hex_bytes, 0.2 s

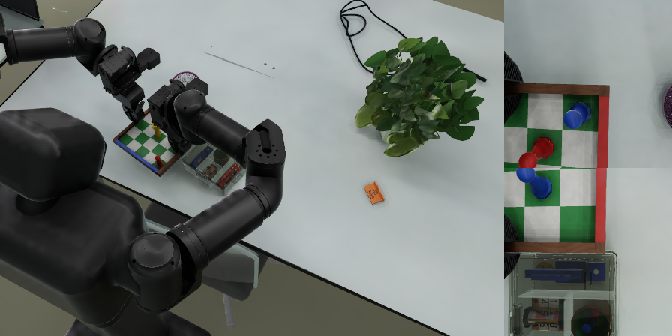R -201 1139 741, 0 100 0, 79 0 -62, 9. L -342 1138 851, -1 100 0, 79 0 -62, 9. Camera 1236, 0 86 51, 100 0 0

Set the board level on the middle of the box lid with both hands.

8428F27FE800800800FFF8478F5804800800800FFF
